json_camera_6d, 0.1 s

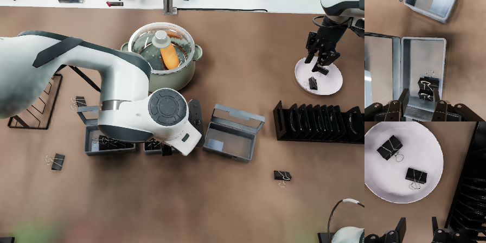R 457 -200 952, -9 65 75, 26 75 -61, 43. L -55 41 823, -8 19 98, 12 98 -18, 42. Camera 863, 4 -45 -89
{"right": {"position": [0.457, -0.200, 0.952], "rotation": [0.961, -0.137, 0.239, 0.259, 0.745, -0.614], "gripper": 0.043}, "left": {"position": [-0.055, 0.041, 0.823], "rotation": [0.989, -0.103, 0.101, 0.120, 0.977, -0.177], "gripper": 0.042}}

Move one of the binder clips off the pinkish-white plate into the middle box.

{"right": {"position": [0.466, -0.204, 0.956], "rotation": [0.985, -0.050, 0.164, 0.146, 0.744, -0.652], "gripper": 0.042}, "left": {"position": [-0.071, 0.030, 0.800], "rotation": [0.992, -0.078, 0.096, 0.095, 0.978, -0.187], "gripper": 0.042}}
